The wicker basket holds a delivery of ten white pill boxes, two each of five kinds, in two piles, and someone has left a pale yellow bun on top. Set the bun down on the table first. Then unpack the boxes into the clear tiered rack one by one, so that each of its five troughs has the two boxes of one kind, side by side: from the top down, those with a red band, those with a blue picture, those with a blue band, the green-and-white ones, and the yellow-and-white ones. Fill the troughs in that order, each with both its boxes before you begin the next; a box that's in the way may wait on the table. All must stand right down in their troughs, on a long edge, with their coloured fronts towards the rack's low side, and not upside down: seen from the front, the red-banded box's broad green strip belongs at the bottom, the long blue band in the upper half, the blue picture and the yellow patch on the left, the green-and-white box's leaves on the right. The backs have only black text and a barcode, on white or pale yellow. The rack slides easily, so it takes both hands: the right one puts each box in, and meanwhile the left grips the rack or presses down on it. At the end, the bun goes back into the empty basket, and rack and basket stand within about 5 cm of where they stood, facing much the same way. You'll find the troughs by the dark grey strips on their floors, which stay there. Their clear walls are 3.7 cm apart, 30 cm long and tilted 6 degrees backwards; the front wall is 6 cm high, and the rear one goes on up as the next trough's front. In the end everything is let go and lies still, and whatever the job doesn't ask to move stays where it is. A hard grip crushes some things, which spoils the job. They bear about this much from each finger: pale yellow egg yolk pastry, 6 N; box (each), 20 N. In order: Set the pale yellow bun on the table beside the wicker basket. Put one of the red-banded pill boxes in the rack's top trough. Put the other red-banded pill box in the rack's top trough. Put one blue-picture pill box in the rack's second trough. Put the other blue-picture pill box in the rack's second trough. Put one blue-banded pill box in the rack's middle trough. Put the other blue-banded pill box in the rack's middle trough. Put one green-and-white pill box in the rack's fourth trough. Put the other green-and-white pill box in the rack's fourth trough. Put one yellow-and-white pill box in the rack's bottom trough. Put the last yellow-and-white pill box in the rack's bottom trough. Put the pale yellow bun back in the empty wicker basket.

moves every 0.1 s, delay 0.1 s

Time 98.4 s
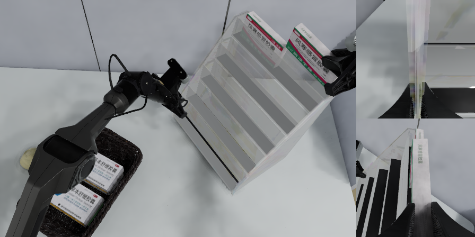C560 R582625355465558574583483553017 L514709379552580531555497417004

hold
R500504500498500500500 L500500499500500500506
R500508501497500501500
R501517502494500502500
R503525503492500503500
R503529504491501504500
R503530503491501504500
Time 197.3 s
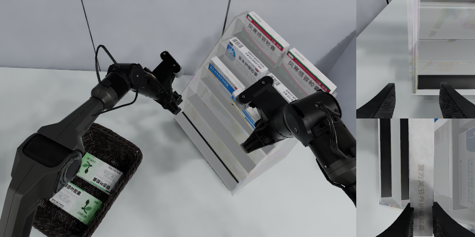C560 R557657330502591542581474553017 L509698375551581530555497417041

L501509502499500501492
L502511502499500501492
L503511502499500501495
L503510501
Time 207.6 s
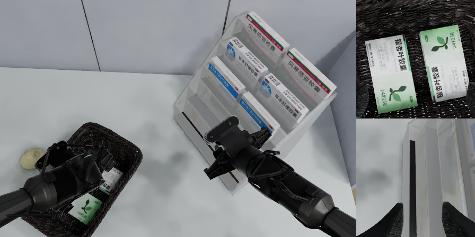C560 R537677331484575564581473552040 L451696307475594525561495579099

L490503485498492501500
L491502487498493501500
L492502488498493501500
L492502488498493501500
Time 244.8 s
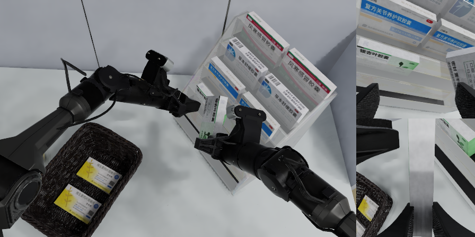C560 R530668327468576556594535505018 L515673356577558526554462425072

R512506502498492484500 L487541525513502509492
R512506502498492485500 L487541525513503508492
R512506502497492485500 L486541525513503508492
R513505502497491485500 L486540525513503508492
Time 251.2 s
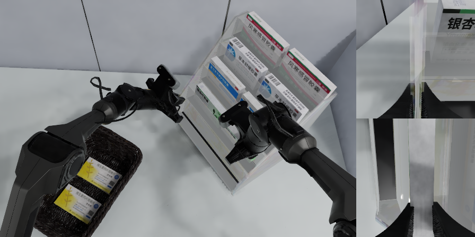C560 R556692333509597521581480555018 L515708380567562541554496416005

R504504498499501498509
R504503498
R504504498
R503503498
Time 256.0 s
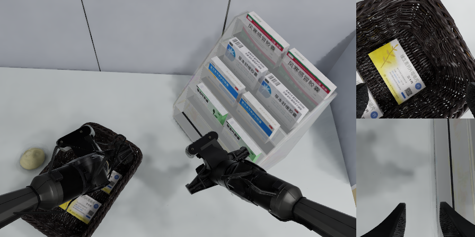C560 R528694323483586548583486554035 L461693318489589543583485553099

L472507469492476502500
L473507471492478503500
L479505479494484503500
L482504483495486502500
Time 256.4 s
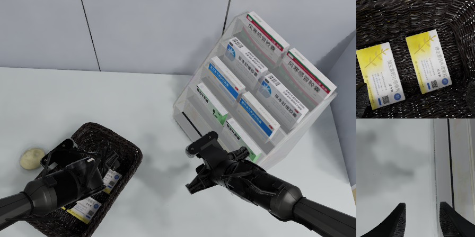C560 R528694323483586548583487554035 L454695309479593531567490573099

L484504485496488502500
L483504486496488502500
L484503487496489503500
L486503489496491503500
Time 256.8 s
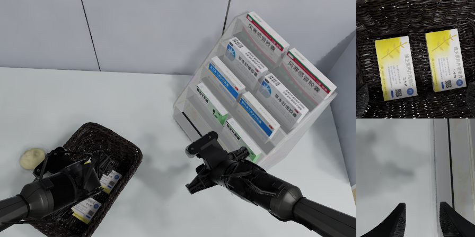C560 R528694323483586548583487554035 L452696305477594526560492579099

L486502491497492503500
L487502492497492503500
L487502492497492503500
L487502492497492503500
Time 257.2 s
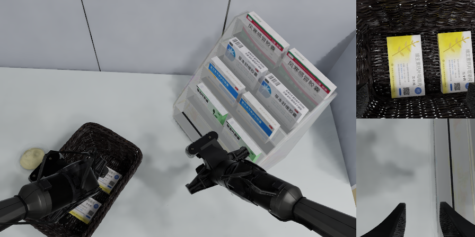C560 R528694323483586548583487554035 L450696302475594522555495584099

L488502494498494502500
L490501496498496502500
L492501498499498503500
L493501499499498503500
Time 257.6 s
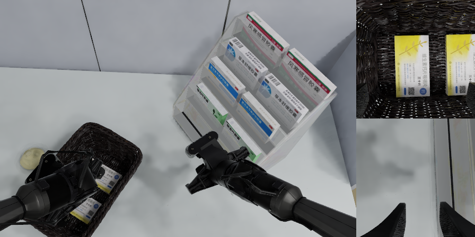C560 R528694323483586548583487554035 L449696301475595520551495586099

L493501499499499503500
L492501499499499503500
L493501499499499503500
L495500500
L497500501
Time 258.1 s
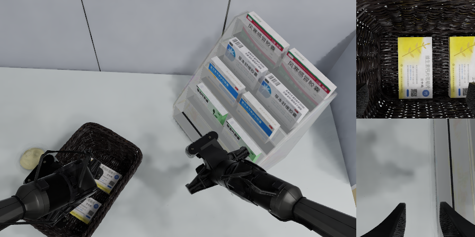C560 R528694323483586548583487554035 L447696300472594519550497586099

hold
hold
hold
hold
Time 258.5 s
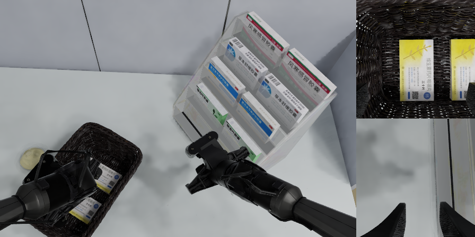C560 R528694323483586548583487554035 L447696300472594519550498586099

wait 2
L498508502499500499495
L495516504498500498495
L491529507497500497492
L489537508497501496492
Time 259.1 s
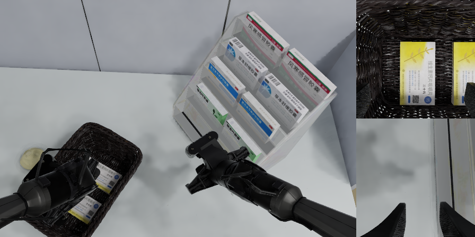C560 R528694323483586548583487554035 L444702302472595516548500588091

L489537508497502496492
L489538509497502496492
L489539510497502496492
L492532508498502496493
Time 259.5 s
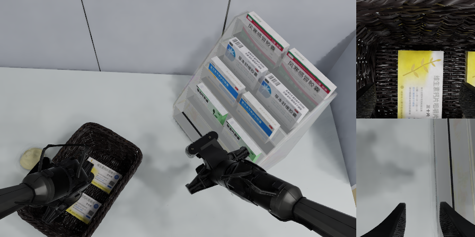C560 R528694323483586548583487554035 L440713304474596512548502588081

L494527506499502497500
L495524505500502497500
L497520503
L499516502
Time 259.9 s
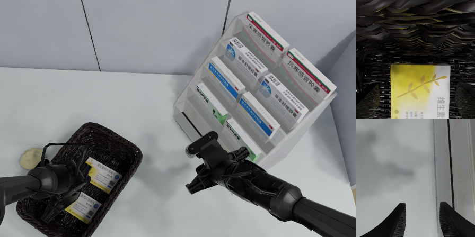C560 R528694323483586548583487554035 L437722305477597511549502587077

L501509501
L501504501
L501502500500500499495
L501501499500500499495
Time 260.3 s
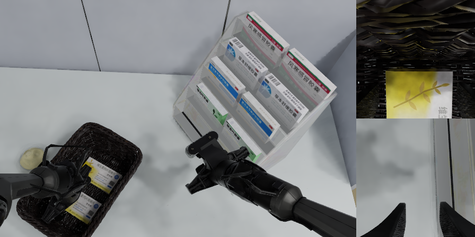C560 R528694323483586548583487554035 L437723306477597511550502587074

L502501499500500499492
L502501500501500499492
L502501500500501499492
L501500500500500499492
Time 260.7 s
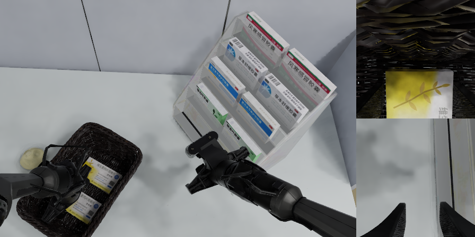C560 R528694323483586548583487554035 L437724306477597511549502587064

L501500500500501500494
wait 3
L501493499500500500506
L502486499
L501472499
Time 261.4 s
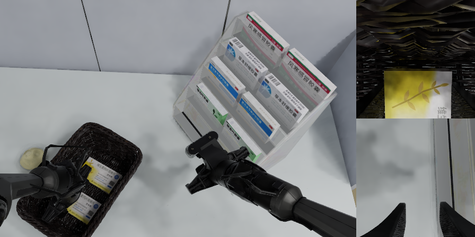C560 R528694323483586548583487554035 L437722305478597511550501587061

L501460500
L502456501
L501454501
L500454500
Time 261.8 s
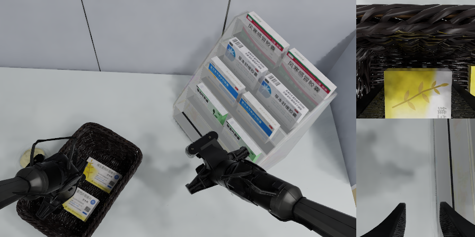C560 R528694323483586548583487554035 L437710306477597511549501587061

L500452500
L500465500
L504465502502502499500
L508463505504504498500
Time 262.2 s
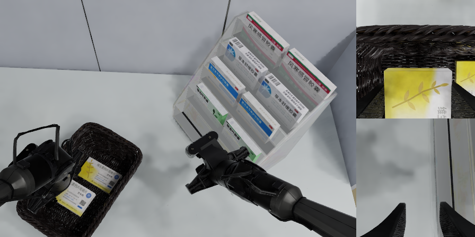C560 R528694323483586548583486554035 L437699306477597512549501587061

L509465505504504497500
L519469510507508494500
L527472514510512492500
L524479512509510493500
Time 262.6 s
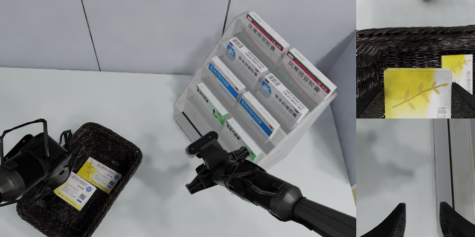C560 R528694323483586548583486554035 L441689309483597519555494583061

R497493500498501503500 L527478515511512491500
R494485499495501506500 L532476518512514490500
R495487498495501505500 L527480515510511491500
R494479496491502509500 L529478516511512491500
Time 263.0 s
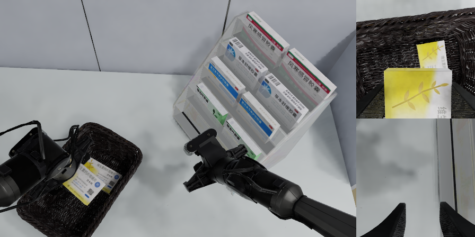C560 R525690323477586546584493554035 L449684313495595530565480574061

R492471494488503512500 L532476517513513490500
R493474494489502511500 L528478515512511491500
R489471492488502513500 L530475517512512490500
R488469491486502513500 L532473518513514489500
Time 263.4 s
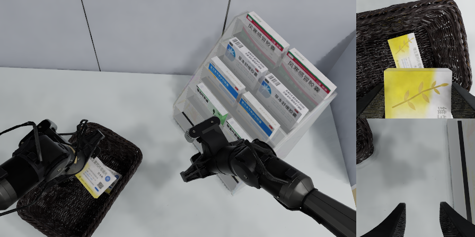C560 R521682322468587539585507552035 L456680317505592539570469564061

R491475493488502511500 L528476515511512491500
R489471491487502513500 L530475516513512490500
R487468491486502514500 L533472517514513489500
R489473491488501512500 L528475515512512491500
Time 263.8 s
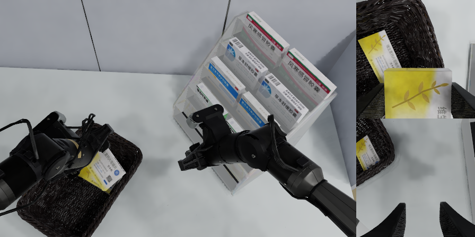C560 R517672321457585530584526547035 L464675322518587546574457551061

R487471491487501513500 L531472516513512490500
R486470491485501514500 L533471517514513489500
R489476492487500512500 L528474515512511490500
R487474491486500513500 L529473516512512490500
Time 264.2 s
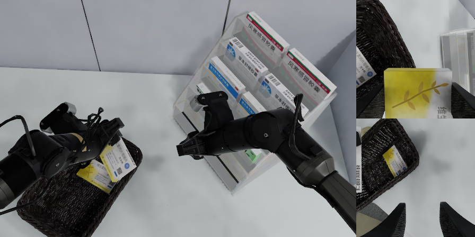C560 R512659320444580521579545541035 L474668326535578553575443533061

R486474491486500513500 L529474517512512490500
R487477492487500512500 L525476516511510491500
R487482493488500510500 L523477516511509492500
R488489494490500508500 L520478515510508492500
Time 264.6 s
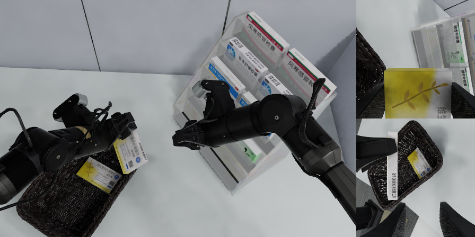C560 R508651319435574514573558536035 L481664329547570554574435519061

R489492495491500507500 L519479514510507493500
R491494495492500506500 L516480512509506494500
R492495496492500505500 L513482511508505495500
R495498496494500503500 L509486509506503496500
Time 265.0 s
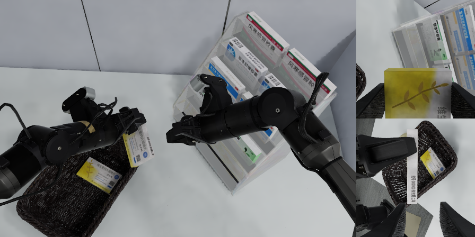C560 R505649318431571511570564532035 L486661332555564554571430509061

R495502497495500502500 L508486509505502496500
R495505497495500502500 L507486509505502496500
R493506498496500502500 L508485509506502496500
R492508498496500501500 L508485509506503496500
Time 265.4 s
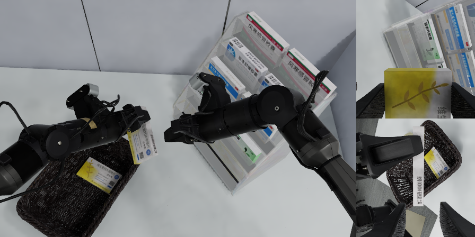C560 R504649318430571510570565531035 L488660333558561554570429506061

R492508499496500501500 L508486509505502496500
R493508498496500501500 L505488508504501497500
R496506497497500501500 L503489506504500498500
R496505497497500501500 L501490505503500498500
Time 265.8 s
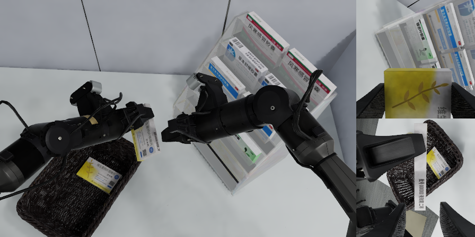C560 R503650319430571510570565531035 L490659334560559554569427502061

R497505497497499501500 L501490505503499498500
R497504496497499501500 L501491505503499498500
R498504497 L501491505503499498500
R499504498 L501492504
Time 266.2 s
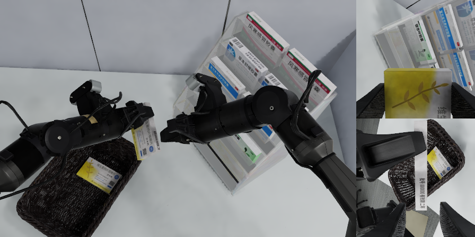C560 R502650318429570509569566529035 L490658334561558555568427502061

R499502499 L501494502
R500501499 L500497501
hold
hold
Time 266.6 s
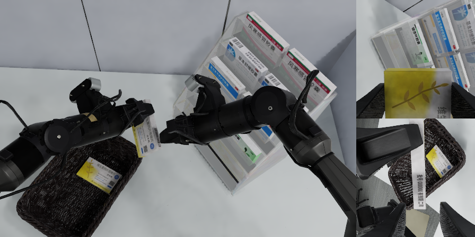C560 R502651318429570508569566529035 L490656335561556556567426501061

hold
R496503500
R491507501501499499500
R484512502
R480516505
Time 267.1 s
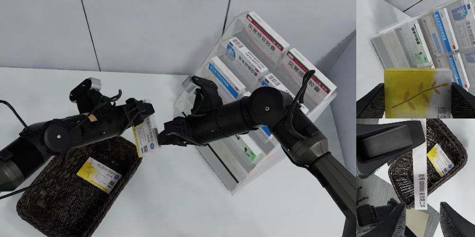C560 R499653317429570507569566530035 L490656335561556556567426501061

R483515506
R488513506
R494507505
R497503504
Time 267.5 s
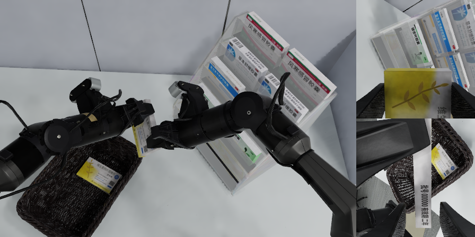C560 R495657318430571507569566530035 L490656335561556556567426501061

R499500503501500500495
R500500503501500500495
R500500503501500500492
R500499503501501500492
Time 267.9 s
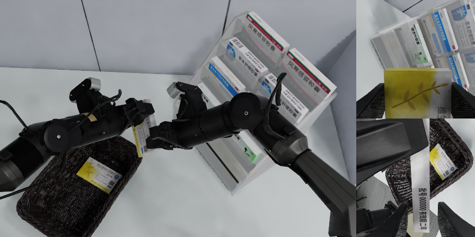C560 R495658318430571506569566531027 L490656335561556556567426501061

R500498502501501500492
R500499502501501500492
R500499502501501500492
R500499502501500500492
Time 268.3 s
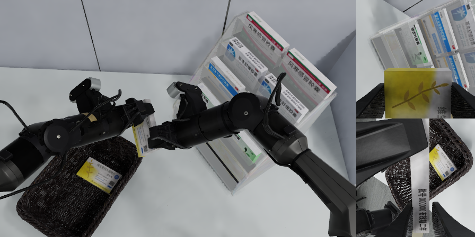C560 R494658319430571507569566531017 L490656335561556556567426501061

R500499501501500500493
hold
hold
hold
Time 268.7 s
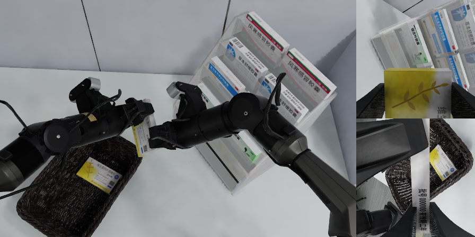C560 R494658319430571507569566531013 L490656335561556556567426501061

hold
L501500500499500500516
L501500500499500500516
L501500500500500500510
hold
